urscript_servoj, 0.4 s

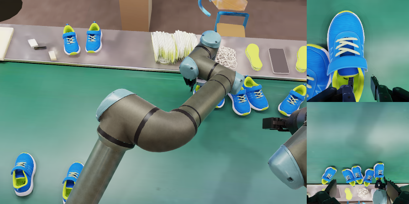R joints 45 -127 112 -94 -70 -41, 370 -268 432, 46 2 -89, -1 100 2, 88. L joints 60 -37 56 -108 -87 -28, 766 -61 51, 0 7 -100, 4 100 7, 33. Camera -109 51 1213, 56 5 -83, 9 -100 0
servoj([0.7875, -2.2199, 1.9473, -1.6439, -1.2283, -0.7230]) # right
rq_move(0) # right
servoj([1.0417, -0.6511, 0.9825, -1.8820, -1.5123, -0.4815]) # left
rq_move(159) # left

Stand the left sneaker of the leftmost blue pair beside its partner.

servoj([1.0417, -0.6490, 0.9841, -1.8856, -1.5125, -0.4804]) # left
rq_move(169) # left
